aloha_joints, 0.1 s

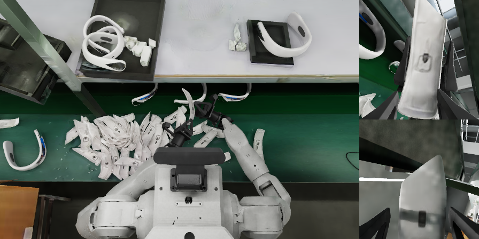R joints -4 -29 29 94 -107 -38 41, 513 -38 245, 33 80 50, 26 43 -87, 67. L joints -8 33 -42 -129 77 -14 -28, 423 -16 229, 88 -45 -16, -8 -46 88, 43. Camera 16 15 1386, 34 1 -94, 0 -100 -1
[-0.144, 0.571, -0.738, -2.256, 1.351, -0.245, -0.496, 0.48, -0.077, -0.511, 0.511, 1.649, -1.872, -0.657, 0.713, 0.75]

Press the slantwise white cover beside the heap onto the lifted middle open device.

[-0.144, 0.571, -0.738, -2.256, 1.351, -0.245, -0.496, 0.37, -0.074, -0.514, 0.509, 1.648, -1.874, -0.658, 0.708, 0.76]
